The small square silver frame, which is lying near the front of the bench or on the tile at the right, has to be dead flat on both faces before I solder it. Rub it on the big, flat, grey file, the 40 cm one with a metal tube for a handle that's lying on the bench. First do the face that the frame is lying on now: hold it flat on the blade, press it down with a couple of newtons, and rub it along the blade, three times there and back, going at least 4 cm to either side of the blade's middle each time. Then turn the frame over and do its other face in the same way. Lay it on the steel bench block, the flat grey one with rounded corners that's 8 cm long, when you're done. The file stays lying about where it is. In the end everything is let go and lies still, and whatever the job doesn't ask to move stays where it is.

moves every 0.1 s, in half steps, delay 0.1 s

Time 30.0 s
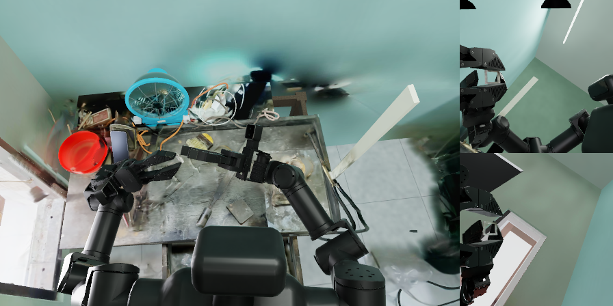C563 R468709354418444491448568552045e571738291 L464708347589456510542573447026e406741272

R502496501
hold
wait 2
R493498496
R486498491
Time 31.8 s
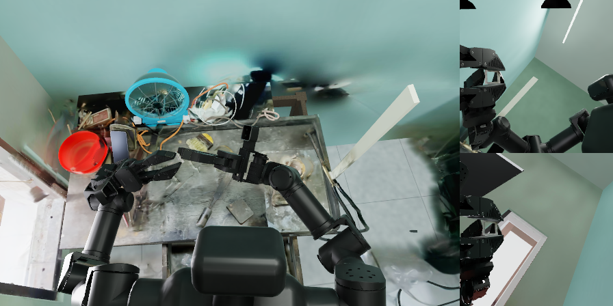C563 R465708353418444491448567553027e573737292 L464708347589456510542574447026e406741273

hold
hold
L500500500500500500517
L500500500499500502517
L500500500499500502515
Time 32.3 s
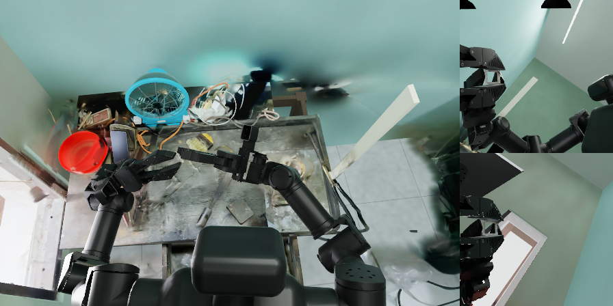C563 R465708353418443491448567552027e573737292 L464708347589456510542573447031e406741273

L501500496502502501506
hold
hold
hold
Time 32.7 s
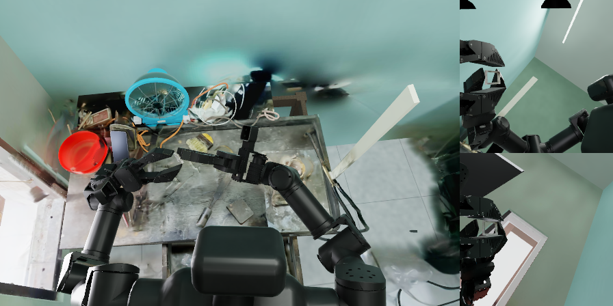C563 R465708353418443491448567552027e574737292 L464708347589456509542574447041e405741272

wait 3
R509504508500502497490 L491500492
R517506514 L482500485
R524532518506506484490 L475518474491496505500
R529556519510512469490 L473536467480492512500
R534580518516518453490 L501570483462486520500
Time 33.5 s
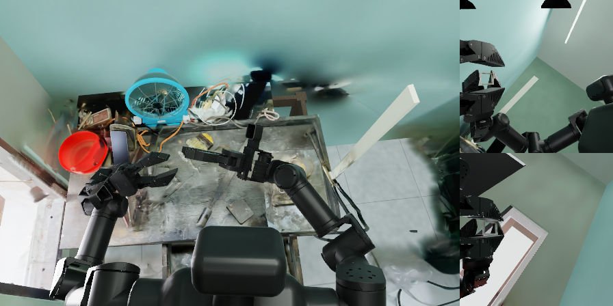C563 R468712356413451493455570556027e578735292 L461710343590459513541572444041e401739267

R534594513518520444490 L531594500453482526500
R536600510520522439490 L541604503446482528460
R536602510520522436490 L542604506442480529460
R538602508520522436490 L545604506442480532470e471462429
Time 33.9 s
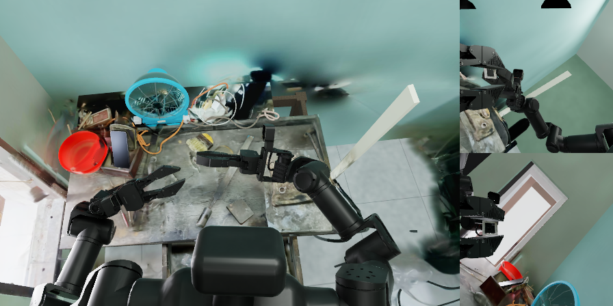C563 R475732360400491504497572569027e592732289 L466730345592486536538555426021e393734250

R536602507520522436490 L547602503442480532489e477466450
R533604504520522436490 L547596503443480531500
R533602504520522436490 L548596501443482531500
R533602504519520437490 L553598502443482531500
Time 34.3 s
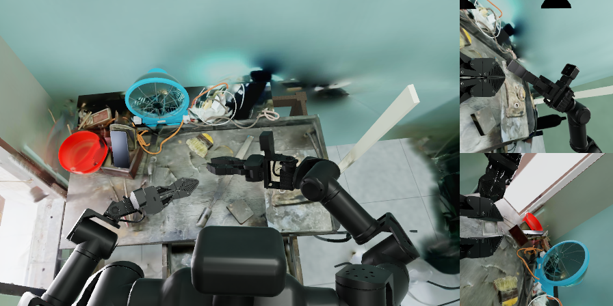C563 R484754364410537525542551575027e599729286 L475753348583527548541528413000e388727243

R530598504519520437490 L554594504444484529500
R525594505518518444490 L555588506455488522500
R516590500516514453490e450530500 L554584511467490517500e556558567
R511586499510510466490e457530493 L539580512482494509500e552548538
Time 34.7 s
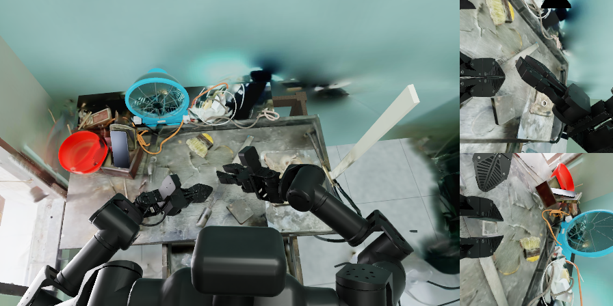C563 R492775368440566545570516570027e596730287 L484775349568560541549504413000e390731254

R499578492503506481490 L525570513493498502500
R501560493501502490490 L509558508
R496540492 L506538502
R497524495 L502520501
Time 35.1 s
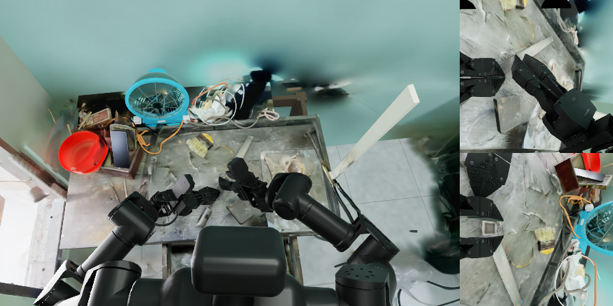C563 R493788368451571550574504568027e591734286 L488788351566564539551500414000e397737258

R497516495 L501510498
R497510495 L500506500
R497510495 L501506498
R498508496 L501506498
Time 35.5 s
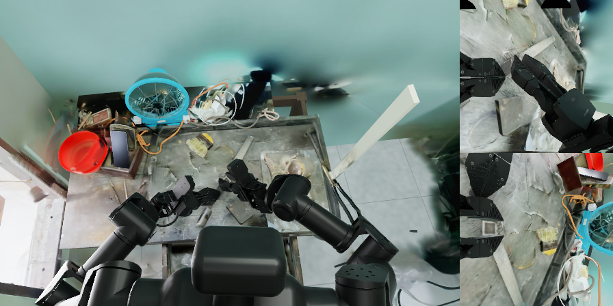C563 R493790368451571550574504568027e591734286 L488790352566564539551500414000e397737258

R499508494 L501504498
R499508494 L500504497
R499508494 L500506497
R499508494 L500504497
R499506494 L500504497
R499506494 L500504497
R499506494 L500504497
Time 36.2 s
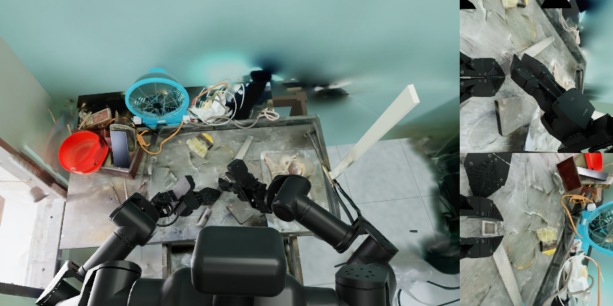C563 R493791368450571550574504568027e591734286 L488790352566564539551500414000e397737258

R499506494 L498504499
R499506494 L498504499
R499506494 L498504499
R499506494 L498504499
R501506496
R501504496
R499504494
R499506494
R501504496
R501504496
R506504505
R510502516 L500504500
R516502524
R521504531
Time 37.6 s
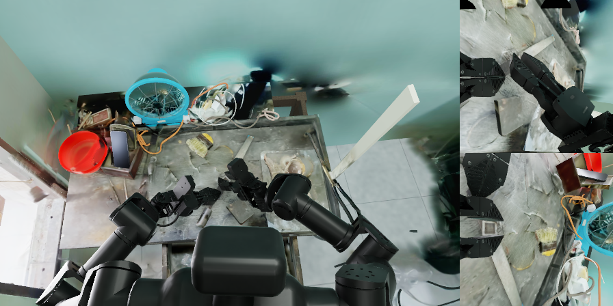C563 R493791369449571549573505568027e590734286 L489790352566564539551500414000e398738258

R526504535
R529504534
R529504534
R529504534
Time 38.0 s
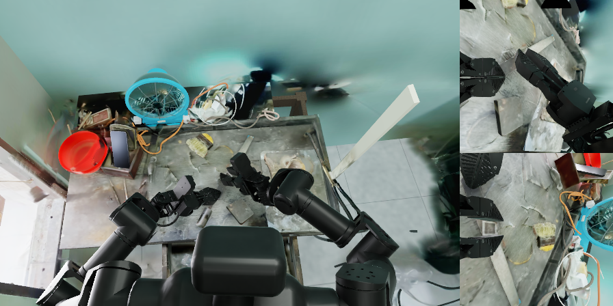C563 R495791373449571549572505569026e591733289 L489790352566564539551500414000e398738258

R529502534
R529502534
R530504536
R530504536
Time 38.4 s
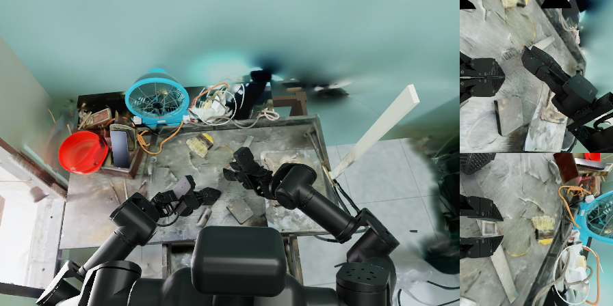C563 R497791379449571548572505569026e591731291 L489790352566564539551500414000e398738258

R529502534
R527502533
R527502533
R526502532
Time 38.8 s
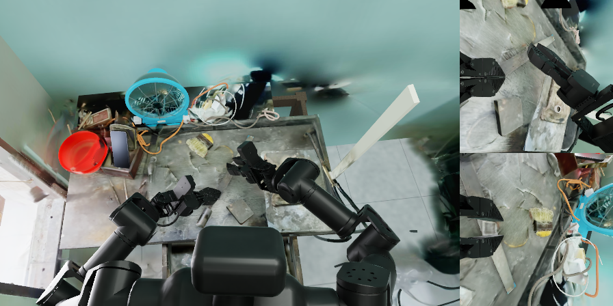C563 R501791384449571549573505568026e591730293 L489790352566564539551500414000e398738258

R524502533
R524502533
R523502532
R521502531
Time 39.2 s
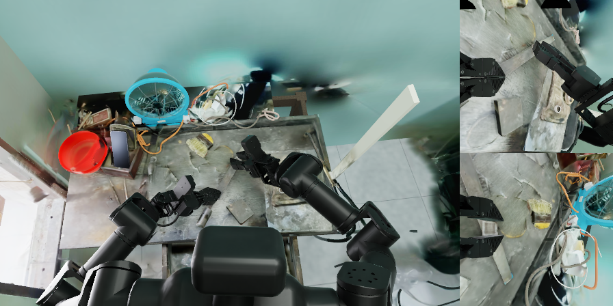C563 R503792389449571549573505568026e590728295 L489790352566564539551500414000e398738258

R521502531
R521502531
R523502529
R521502528
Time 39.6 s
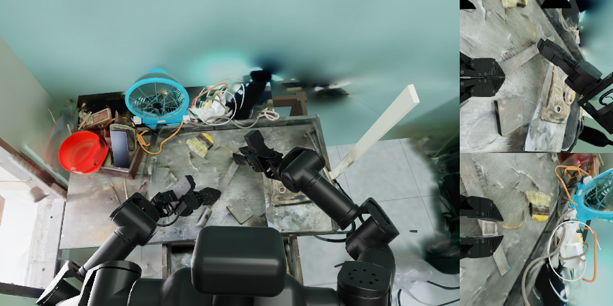C563 R506792394449571549573505568026e590727297 L489790352566564539551500414000e398738258

R511502509
R501502490
R492502478
R487502471
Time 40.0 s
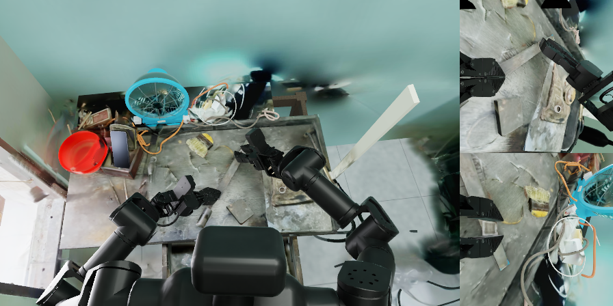C563 R507792395451571550574503568026e590727298 L489790352566564539551500414000e398738258

R487502471
R489502470
R490502471e500516482
R490502471e498516480
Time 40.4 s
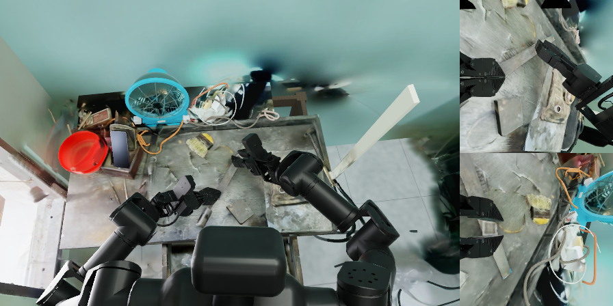C563 R504792390451571550574503568026e590728295 L489790352566564539551500414000e398738258

R486502470
R484502469
R484502469
R484502469
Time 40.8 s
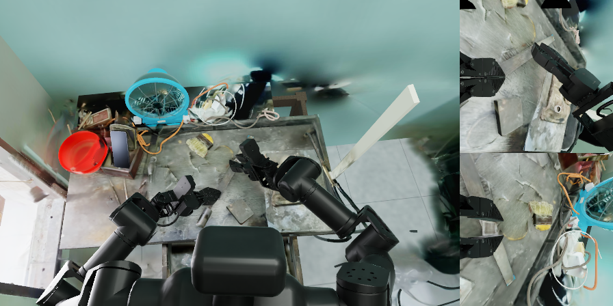C563 R502792386451571550574503568026e590731292 L489790352566564539551500414000e398738258

R487502468
R487502468
R487502468
R489502470
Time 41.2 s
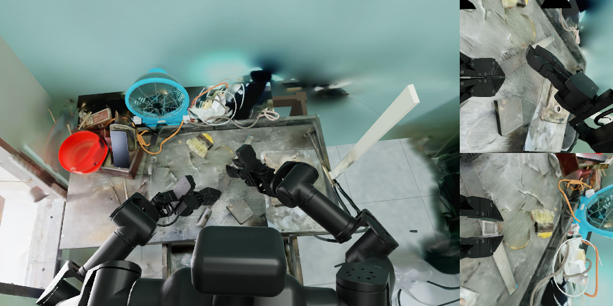C563 R499791381451571550574503568026e590732290 L489790352566564539551500414000e398738258

R487502471
R487502471
R487502468
R486502467
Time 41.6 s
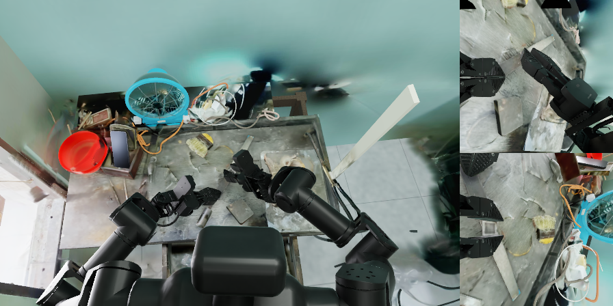C563 R497791376451571551574503567026e590734288 L489790352566564539551500414000e398738258

R484502469
R484502469
R486502467
R486502467
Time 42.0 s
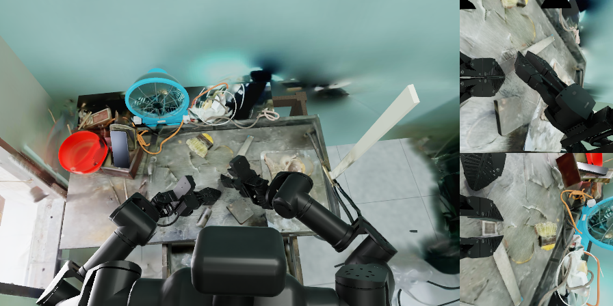C563 R495791371451571551574503567026e590735286 L489790352566564539551500414000e398738258

R495502488
R505502507
R512502520
R518502528
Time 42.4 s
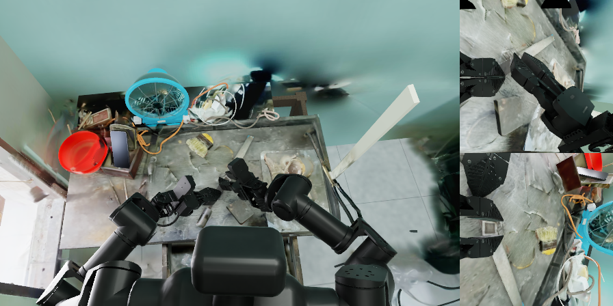C563 R493791369450571549573505568026e589735285 L489790352566564539551500414000e398738258

R523502532
R524502533
R526502535
R529502534
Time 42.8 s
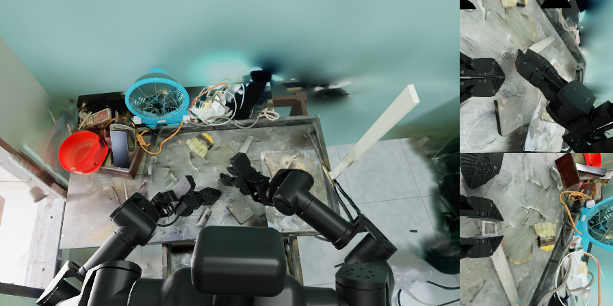C563 R495791373449571548573505569026e590734287 L489790352566564539551500414000e398738258

R529502534
R527502536
R527502536
R527502533
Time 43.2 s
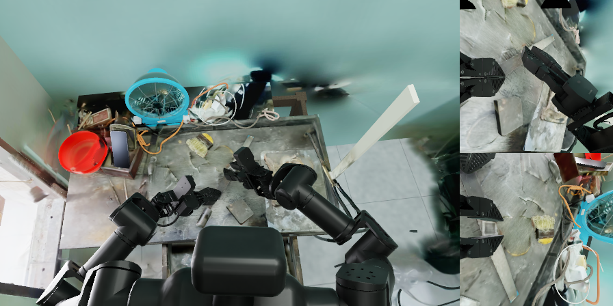C563 R497791379449571549573505569026e590732290 L489790352566564539551500414000e398738258

R527502533
R527502533
R526502535
R524502533
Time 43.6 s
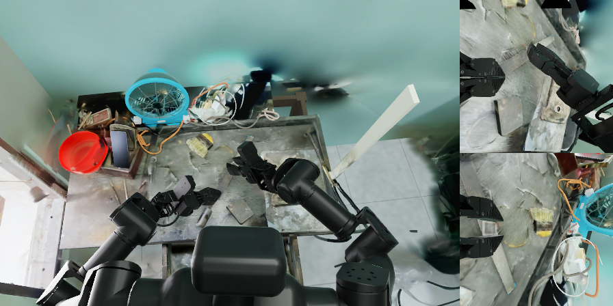C563 R500791384449571549573505568026e590731292 L489790352566564539551500414000e398738258

R524502530
R523502529
R521502531
R521502531
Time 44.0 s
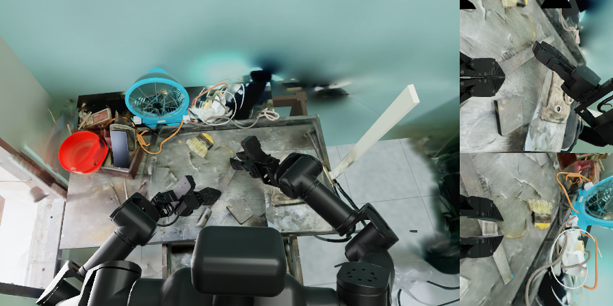C563 R503792389449571549573505568026e590729294 L489790352566564539551500414000e398738258

R521502531
R521502531
R521502531
R521504531
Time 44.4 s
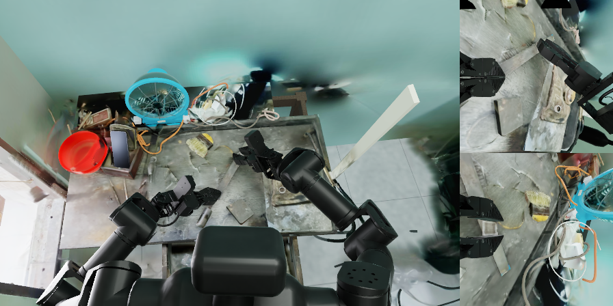C563 R506792394449571549573505568026e589728297 L489790352566564539551500414000e398738258

R517502520
R511502509
R507502504
R507502504
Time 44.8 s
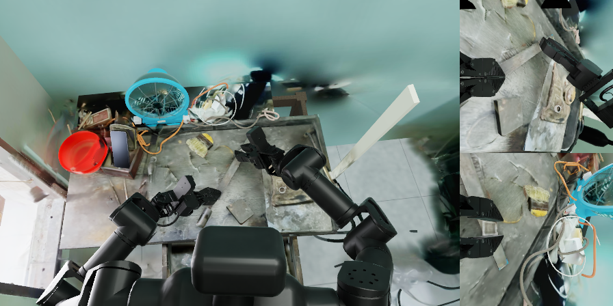C563 R507792397450571549573505568026e588727298 L489790352566564539551500414000e398738258

R507502504
R507502504
R507502504
R507502504
R507502504
R507502504
R507502504
R507502504
R507502504
R502504494
R497506485
R491506474
R490506468
R489506467
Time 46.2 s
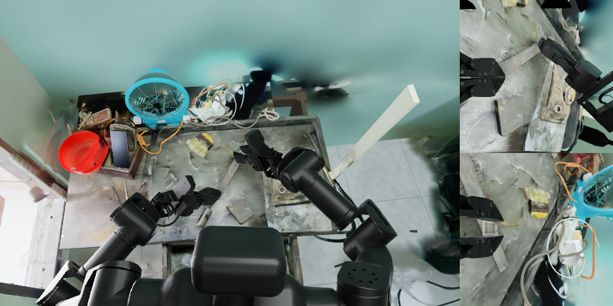C563 R506792395450571551574503568026e589728296 L489790352566564539551500414000e398738258

R490506468
R491506467
R491506467
R490506468
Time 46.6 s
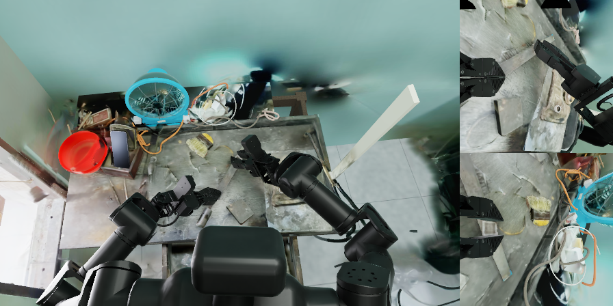C563 R503792390450571551574503568026e589730294 L489790352566564539551500414000e398738258

R490506468
R490506468
R491506467
R491506467
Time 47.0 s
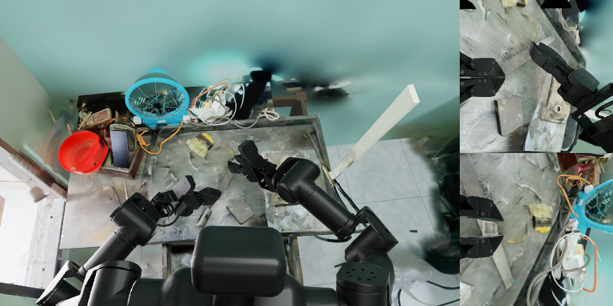C563 R501791385450571551574503568026e590731292 L489790352566564539551500414000e398738258

R490506468
R490506468
R489506467
R489506467
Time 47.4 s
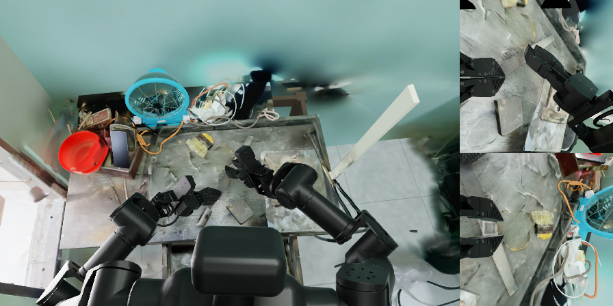C563 R499791380451571551574503567026e590733289 L489790352566564539551500414000e398738258

R489506467
R487506466
R487506466
R485506464
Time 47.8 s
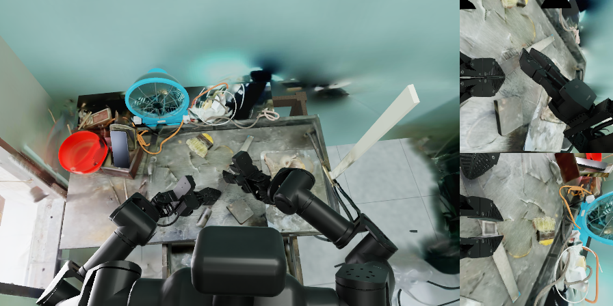C563 R496791375451571551574503567026e590734287 L489790352566564539551500414000e398738258

R485506464
R485506464
R485506464
R496506483e495508491
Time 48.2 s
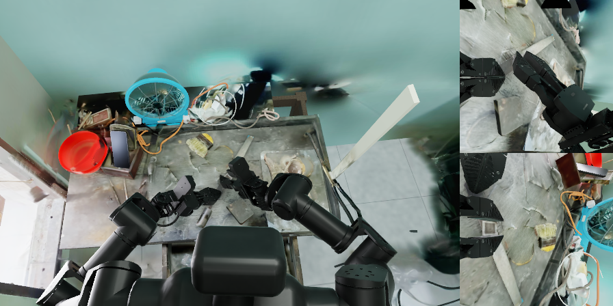C563 R494791370451571551574503567026e589735285 L489790352566564539551500414000e398738258

R506504505e496502499
R514504517
R521506525
R526506532
